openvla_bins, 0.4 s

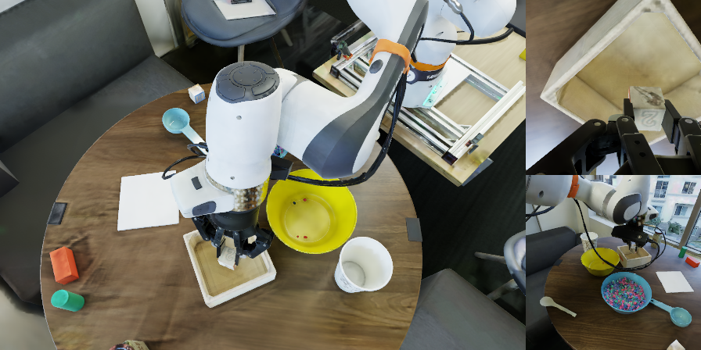R -58 139 604, -12 71 70, 93 32 -16, 30. Camera 677, 1 -46 -89

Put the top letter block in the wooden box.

128 132 137 128 128 128 0
